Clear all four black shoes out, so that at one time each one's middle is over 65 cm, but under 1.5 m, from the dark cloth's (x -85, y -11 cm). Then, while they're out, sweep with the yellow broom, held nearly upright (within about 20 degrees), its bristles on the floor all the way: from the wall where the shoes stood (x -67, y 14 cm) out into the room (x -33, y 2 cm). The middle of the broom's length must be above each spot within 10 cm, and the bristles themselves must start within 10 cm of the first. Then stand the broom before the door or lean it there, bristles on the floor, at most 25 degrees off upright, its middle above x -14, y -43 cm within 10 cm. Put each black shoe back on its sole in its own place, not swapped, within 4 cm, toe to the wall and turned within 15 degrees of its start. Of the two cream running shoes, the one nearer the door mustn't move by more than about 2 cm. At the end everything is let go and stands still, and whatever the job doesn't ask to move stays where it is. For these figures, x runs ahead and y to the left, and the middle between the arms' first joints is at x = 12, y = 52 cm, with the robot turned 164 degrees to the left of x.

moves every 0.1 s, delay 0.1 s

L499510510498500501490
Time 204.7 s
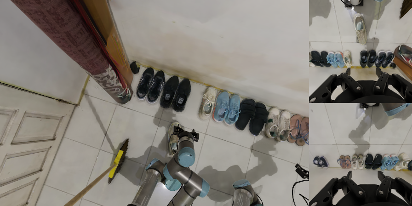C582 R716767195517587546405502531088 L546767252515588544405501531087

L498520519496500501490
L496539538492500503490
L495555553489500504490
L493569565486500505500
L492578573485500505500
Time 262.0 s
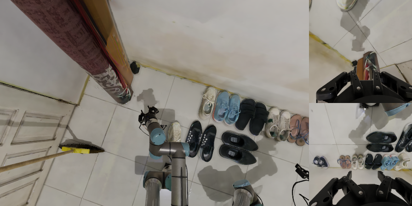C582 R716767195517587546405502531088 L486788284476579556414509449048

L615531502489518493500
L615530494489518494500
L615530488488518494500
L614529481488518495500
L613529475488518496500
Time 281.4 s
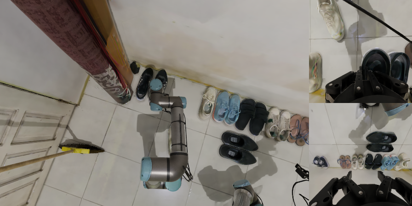C582 R716767195517587546405502531088 L511836313514599496406514531014

L492547508
L495530505
L497516503
L498508501
L499503501
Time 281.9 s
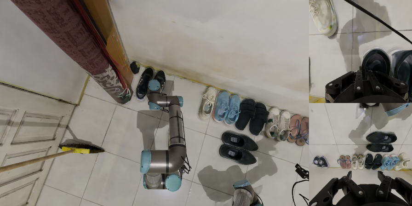C582 R716767195517587546405502531088 L508850316514599496406514531014

hold
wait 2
L498506502
L497513503
L496519505
L495523506
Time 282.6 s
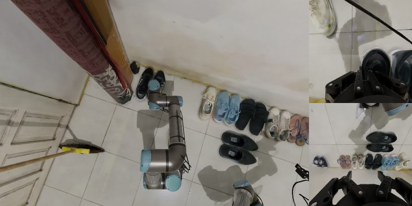C582 R716767195517587546405502531088 L508852317513599496406514531014

L496519504
L497513503
L498509501500500500530
L499505501500500500530
L500503500500500500530
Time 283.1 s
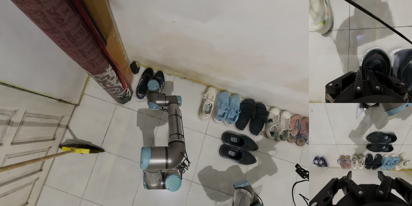C582 R716767195517587546405502531088 L507857318513599496406514531014

L500502500500500500530
L500502499500500500521
L500501499500500500505
hold
hold
